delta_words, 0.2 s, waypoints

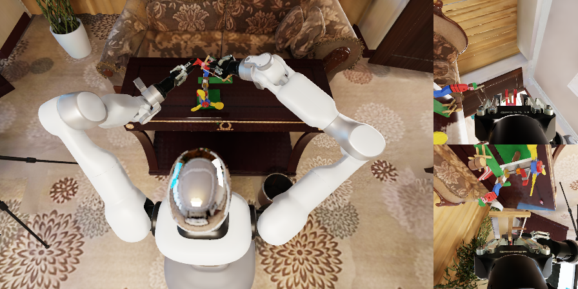R -26 698 765, -69 43 57, -47 33 -82, 8. L -83 692 772, 74 -22 63, 7 -91 -40, 42. Camera 1054, 1 87 49, 100 -1 0

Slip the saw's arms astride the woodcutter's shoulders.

R right 0 tipaway 0 close 8 L right 4 up 1 away 2 tipaway 0 open 3
